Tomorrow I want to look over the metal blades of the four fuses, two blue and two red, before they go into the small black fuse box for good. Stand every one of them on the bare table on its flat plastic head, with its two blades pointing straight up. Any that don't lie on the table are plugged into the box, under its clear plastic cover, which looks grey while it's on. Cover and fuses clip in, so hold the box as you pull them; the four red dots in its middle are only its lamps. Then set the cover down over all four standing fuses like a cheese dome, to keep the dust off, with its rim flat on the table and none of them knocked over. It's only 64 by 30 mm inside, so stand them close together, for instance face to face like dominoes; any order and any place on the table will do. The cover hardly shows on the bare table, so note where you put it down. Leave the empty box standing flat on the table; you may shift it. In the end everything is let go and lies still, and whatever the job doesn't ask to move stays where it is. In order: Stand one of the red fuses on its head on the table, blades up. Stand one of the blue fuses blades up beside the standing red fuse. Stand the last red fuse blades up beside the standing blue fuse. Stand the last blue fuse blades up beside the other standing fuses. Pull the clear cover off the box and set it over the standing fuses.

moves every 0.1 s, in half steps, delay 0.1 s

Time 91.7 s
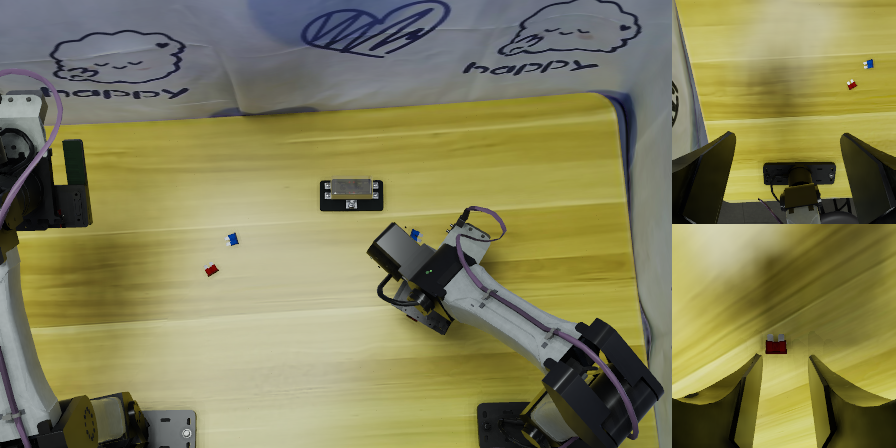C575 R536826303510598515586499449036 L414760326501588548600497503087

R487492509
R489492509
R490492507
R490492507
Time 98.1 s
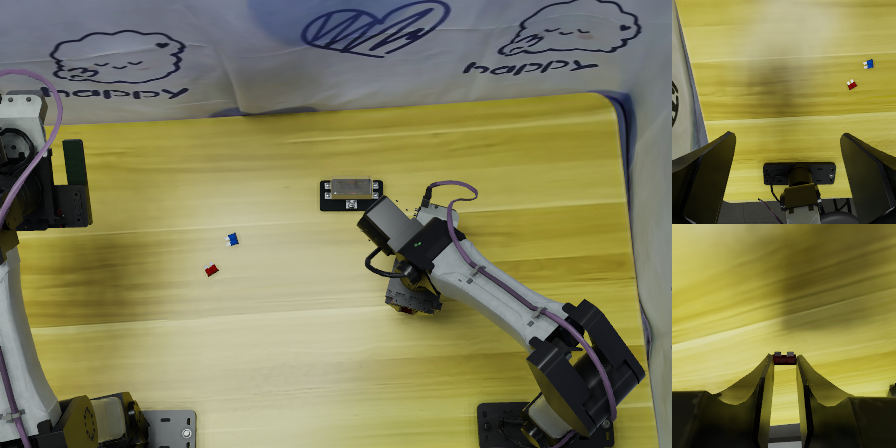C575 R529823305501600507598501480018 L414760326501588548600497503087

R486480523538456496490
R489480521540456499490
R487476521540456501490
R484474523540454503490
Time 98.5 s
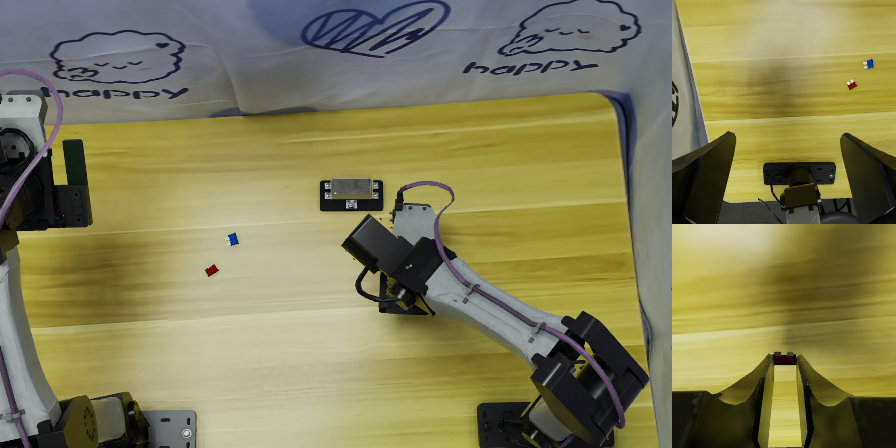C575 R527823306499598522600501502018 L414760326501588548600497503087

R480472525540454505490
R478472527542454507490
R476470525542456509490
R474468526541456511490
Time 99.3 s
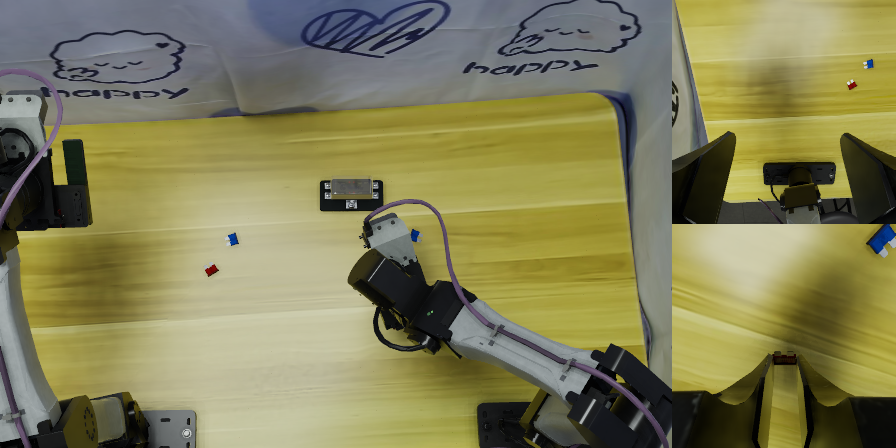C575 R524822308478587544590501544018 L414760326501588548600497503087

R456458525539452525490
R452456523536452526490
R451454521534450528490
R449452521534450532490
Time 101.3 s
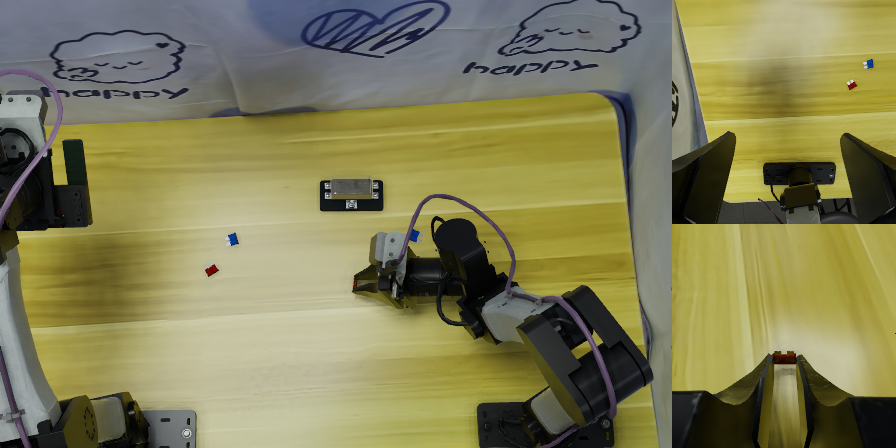C575 R510824313405530501504509599018 L414760326501588548600497503087

R478474505521480523490
R483474509519488517490
R487478509517492513490
R489482509515492511490
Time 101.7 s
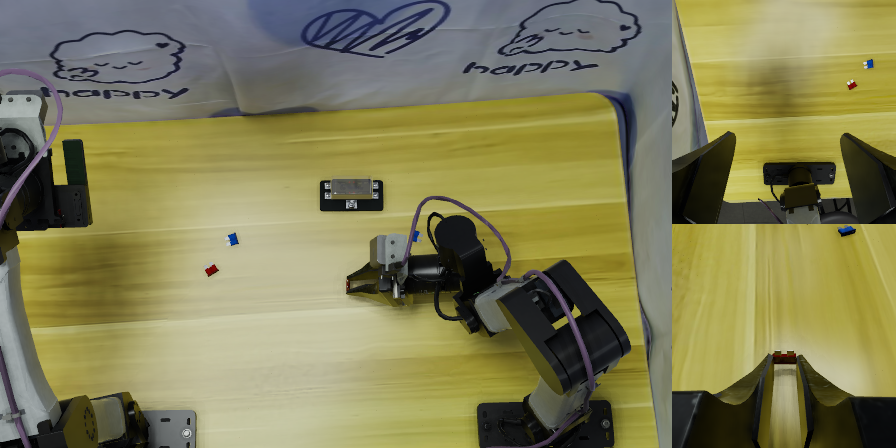C575 R508825313403524497498506600018 L414760326501588548600497503087

R492492507513494511490
R494496506511494509490
R494496508511494509490
R494492506511494509490
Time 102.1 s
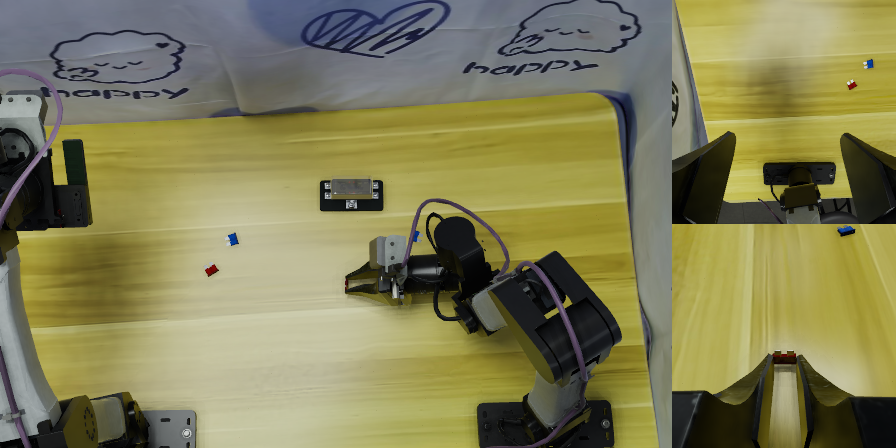C575 R508827313403524497498505600018 L414760326501588548600497503087

R494488506509494509490
R494482506509494509490
R494480506509496509490
R496482506510496507490
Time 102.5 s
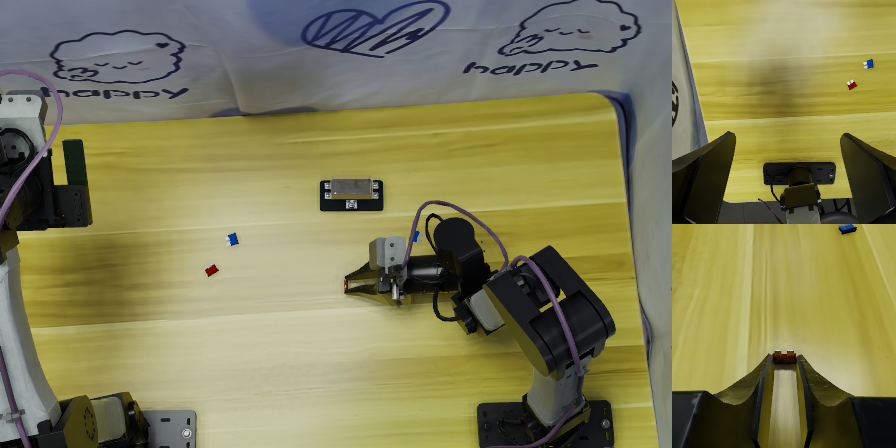C575 R508827313403523496497504600018 L414760326501588548600497503087

R496482504508496506490
R498486504506496506490
R498488504506496504490
R498492504
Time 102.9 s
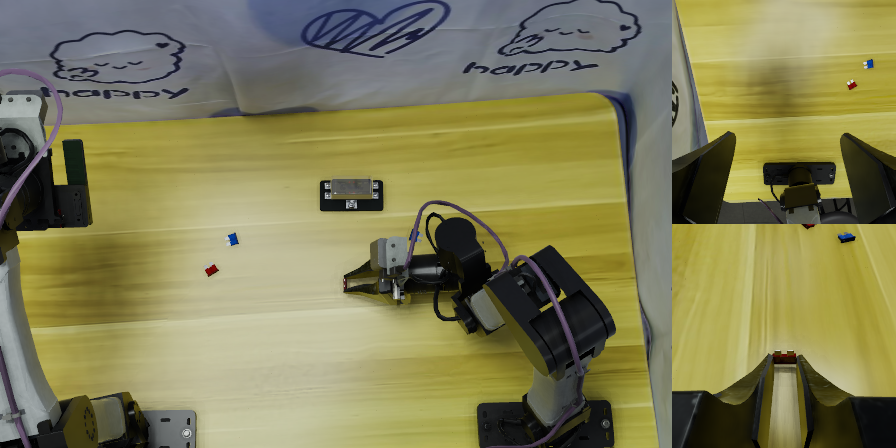C575 R507826314402521495495501600018 L414760326501588548600497503087

R498496502
R498496504
R498496504
R498496504
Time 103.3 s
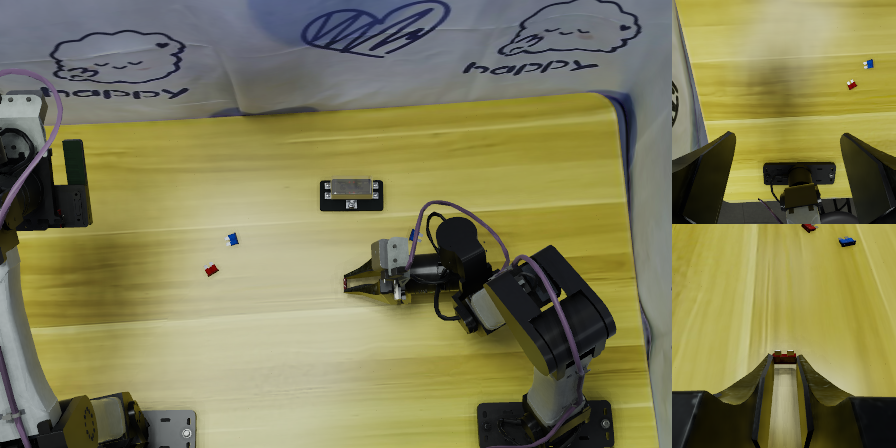C575 R507826314402520495495500600018 L414760326501588548600497503087

R498498504
hold
hold
hold
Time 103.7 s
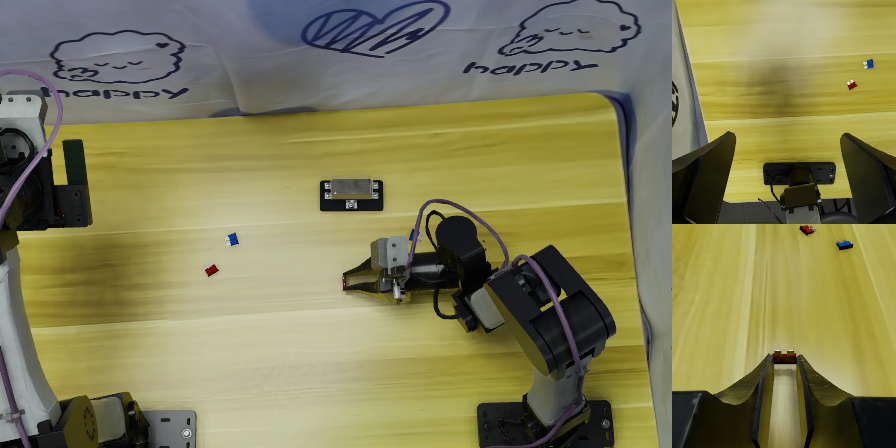C575 R507825314402520495494500600018 L414760326501588548600497503087

hold
R492504499498502502490
R484508499498502506490
R480510499500502506490
R480510499498502506490
R478504501499502508490
R478504503501504508490
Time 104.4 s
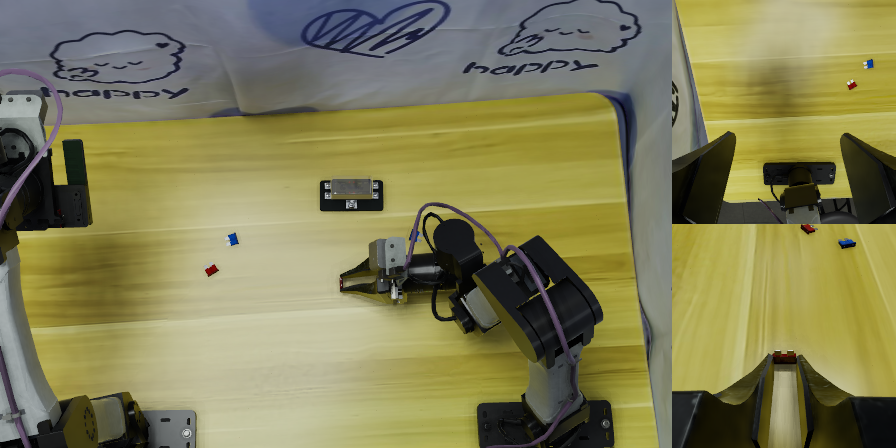C575 R505827314402517494494500600018 L414760326501588548600497503087

R484510501500504506490
R488508501
R490504503
R492502501
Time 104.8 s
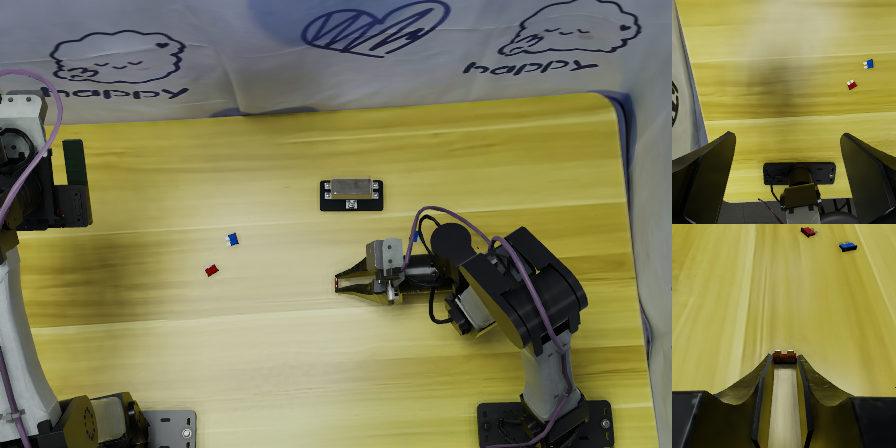C575 R504829314401515494494500600018 L414760326501588548600497503087

R494504500
R494506500
R494508498
R496508498
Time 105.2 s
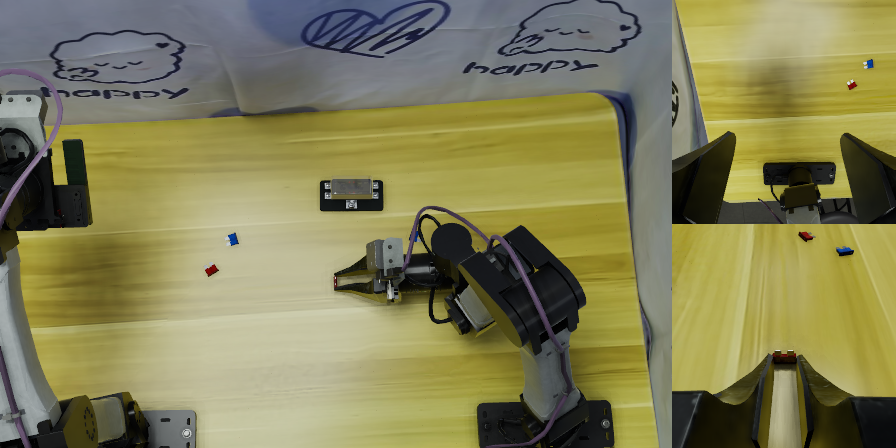C575 R504828314401515495494499600018 L414760326501588548600497503087

R496506498
hold
hold
R500500500500500498519
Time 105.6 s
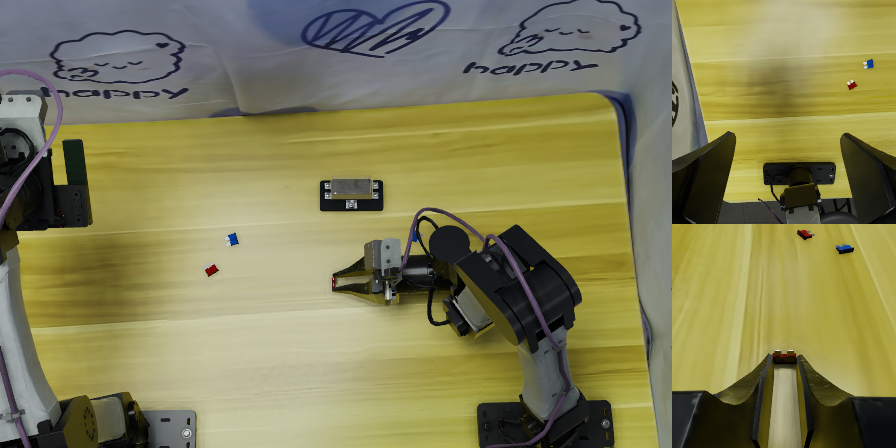C575 R503829314401515496496500600018 L414760326501588548600497503087

R502502498500500498519
R502502498500500498516
hold
hold
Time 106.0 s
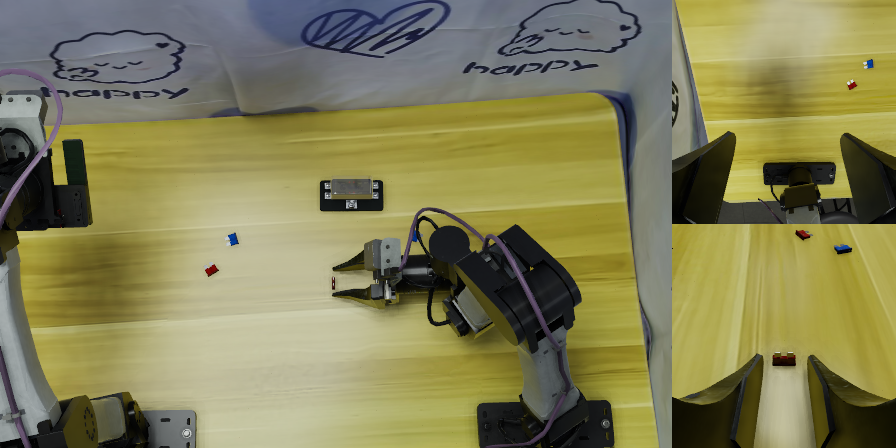C575 R503829315401515496496500600035 L414760326501588548600497503087

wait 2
R512480497
R522458497
R532434500499498490500
R536424500499498482500
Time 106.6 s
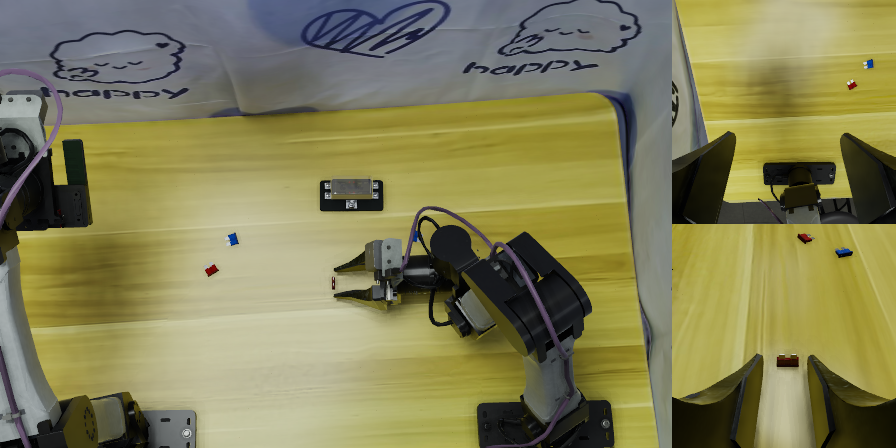C575 R504823314401516497496498600035 L414760326501588548600497503087

R548440503496500472500
R552466505488504465500
R567512518482512471500
R580542527479520479500
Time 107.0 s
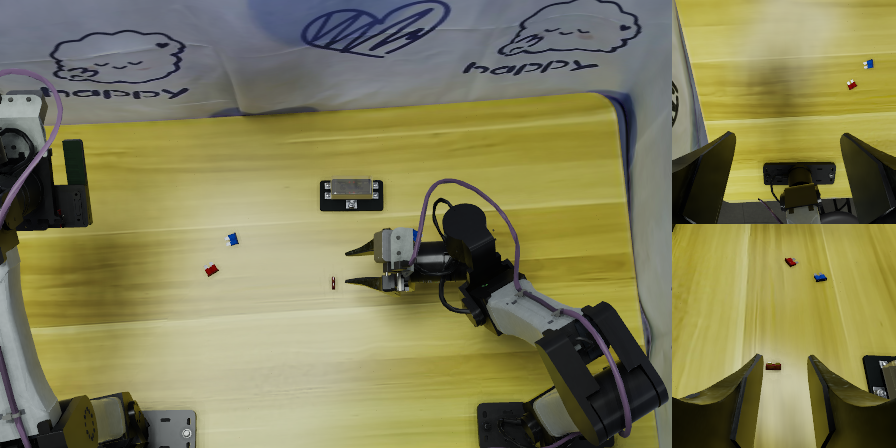C575 R510809317403525500498493600035 L414760326501588548600497503087

R580552533483524487500
R576544535488524495500
R572540535494522500500
R568538536496522502500
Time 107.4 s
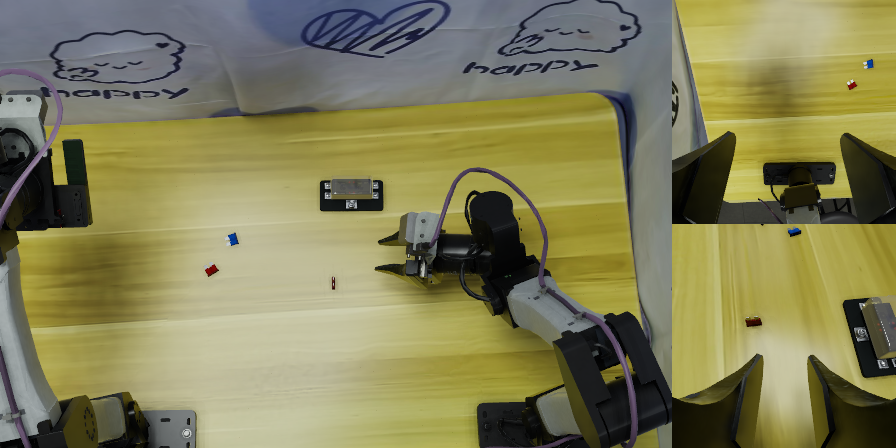C575 R522817324406531513514500599035 L414760326501588548600497503087

R546524527500514504500
R534510526504508506500
R530502526508506506500
R531504524508506506500
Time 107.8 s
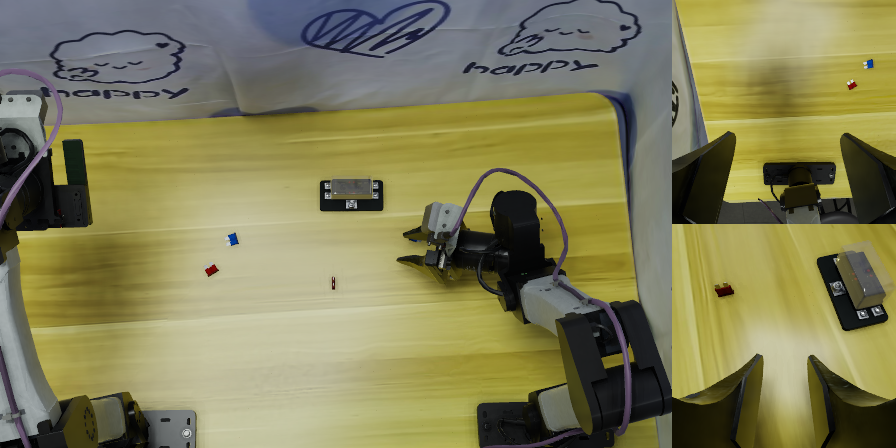C575 R530821328408533521523502597035 L414760326501588548600497503087

R527502520505506508500
R521502513505504508500
R519500511503502508500
R515498511504502506500
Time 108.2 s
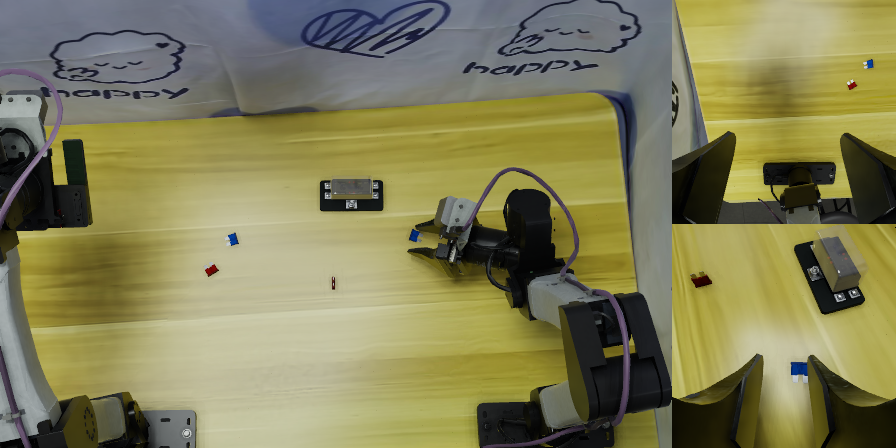C575 R534822331409532527528501596035 L414760326501588548600497503087

R515498509504502506500
R515500509504502506500
R515502509504502506500
R512500505502500506500
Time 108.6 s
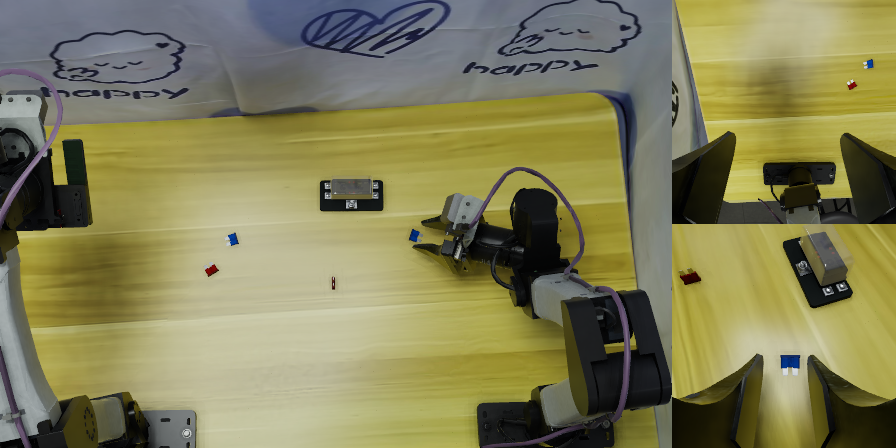C575 R536823333410531529531500595035 L414760326501588548600497503087

R506498500502498506500
R502496500502496506500
R502496500502496506500
R502496500502496506500
R502496500504496506500
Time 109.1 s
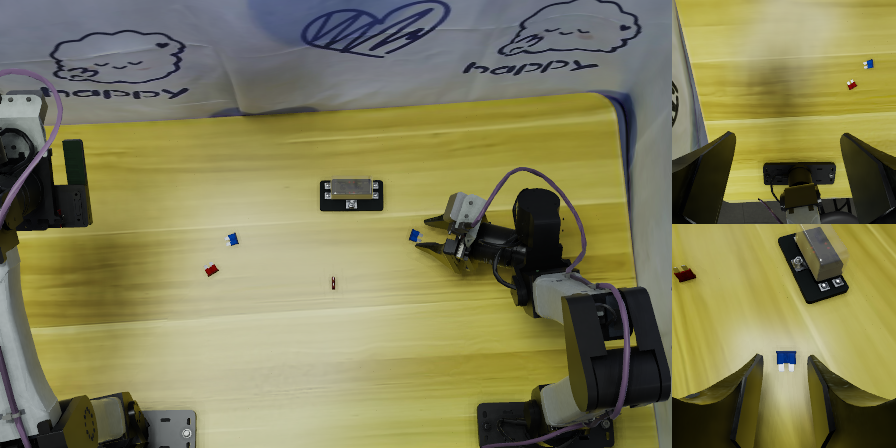C575 R536823333410531530531501595035 L414760326501588548600497503087

R502494500504496506500
R500494500
hold
hold
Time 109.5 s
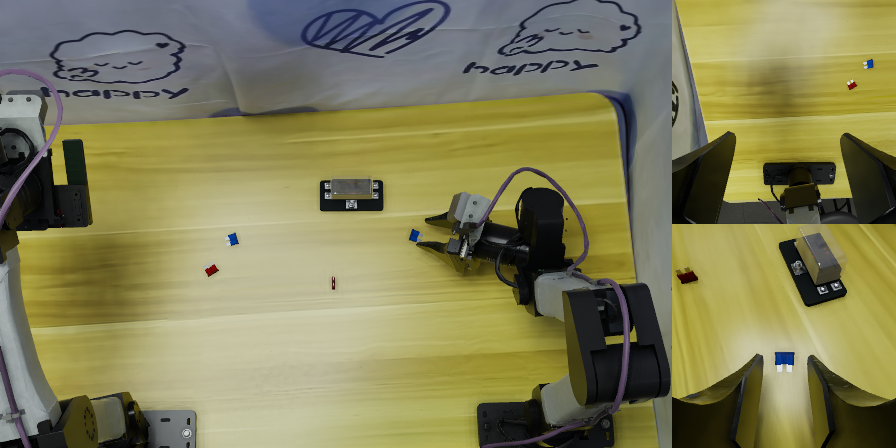C575 R536822333408528529530500595035 L414760326501588548600497503087

hold
R502504498
R502504498
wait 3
R496510502500502504500
R490518503503502510500
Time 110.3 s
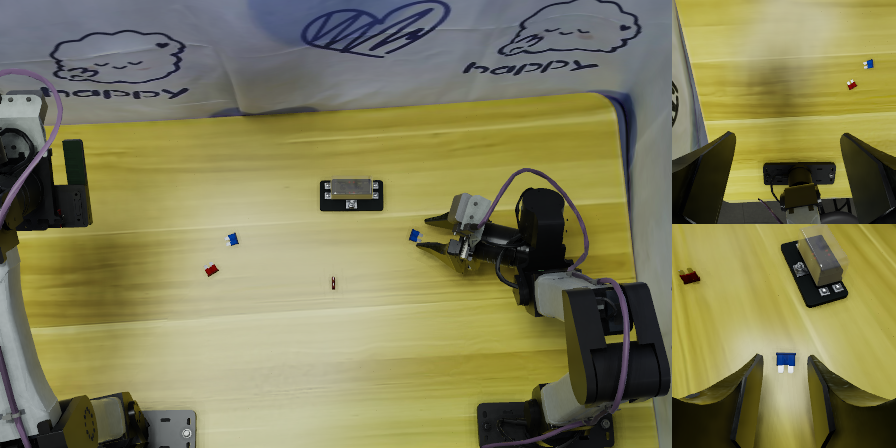C575 R536823333408527528529500596035 L414760326501588548600497503087

R486524503503502514500
R483512509509502517500
R483490515515500517500
R487486513509502511500
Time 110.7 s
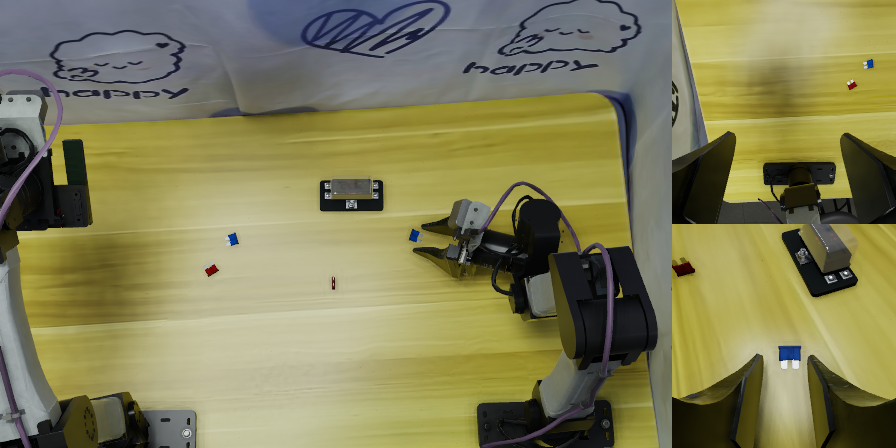C575 R535829333407521530530501595035 L414760326501588548600497503087

R492486507506502506500
R494492506
R494502502
R496510500
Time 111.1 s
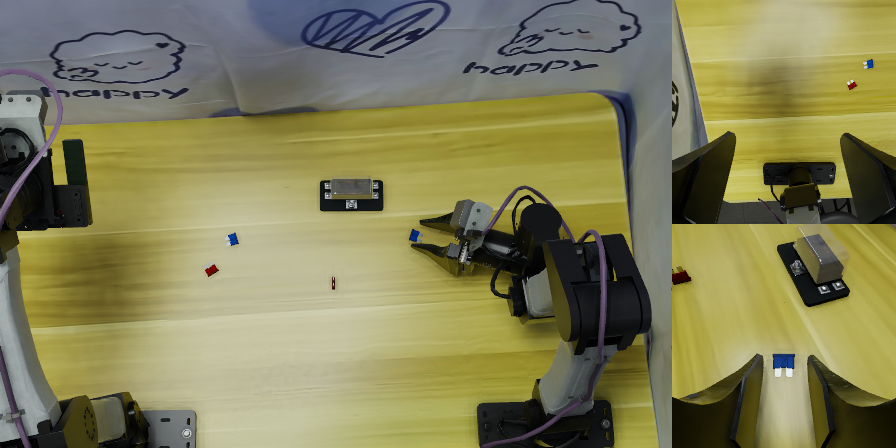C575 R535828334407518531531499595035 L414760326501588548600497503087

R496512500
R496510502
R498514500
R498514500
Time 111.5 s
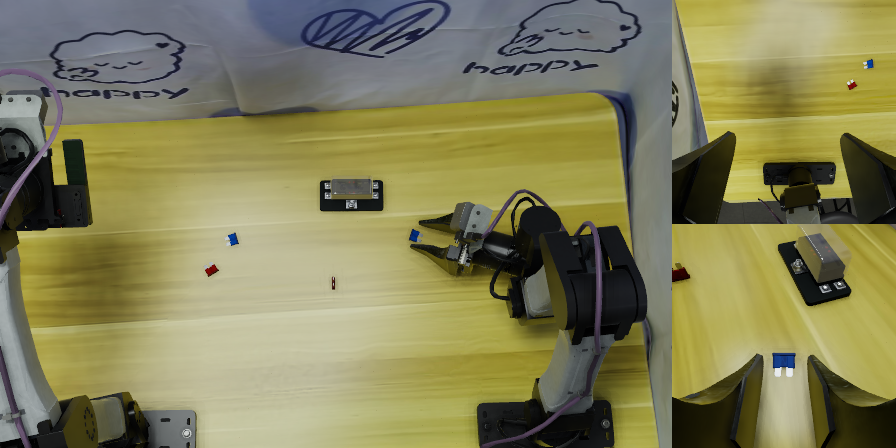C575 R535829334406517530530497595035 L414760326501588548600497503087

R498516500492502497500
R498516500492502497500
R498516500490504497500
R498516500490504497500
R500516500490504497500
R500516500492504497500
R500514500492504497500
R500508498492502497500
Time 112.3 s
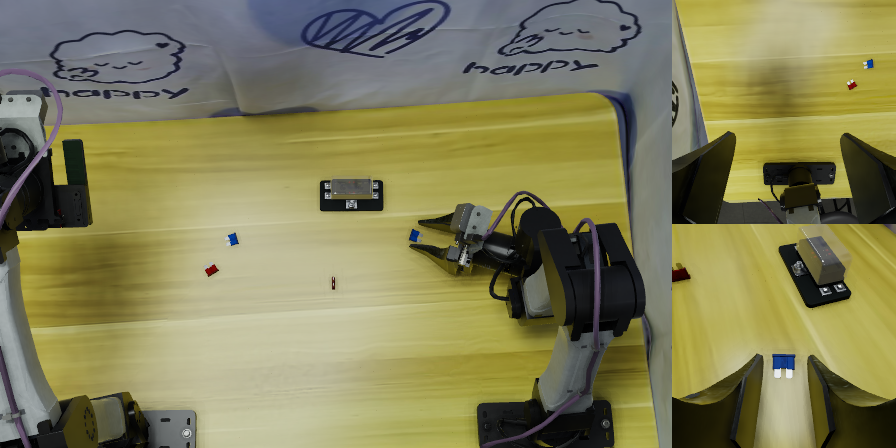C575 R535829334406516530530497595035 L414760326501588548600497503087

R500502498492502497500
R500502498492502497500
R500502500492502497500
R500502500494502498464
R498502500494502498464
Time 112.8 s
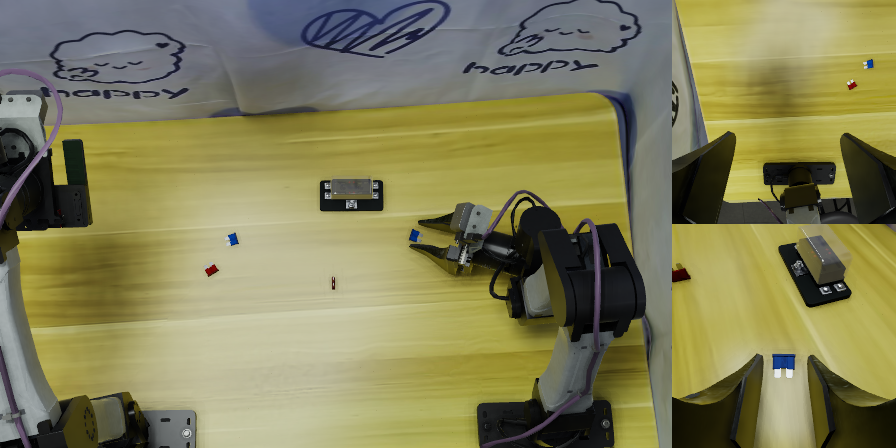C575 R534829333406516529529499596018 L414760326501588548600497503087

R500500502496504498482
R500500504498504498484
R500500504498504498484
R500502504498504498484
R500472502496504498490
R500440502496504498490
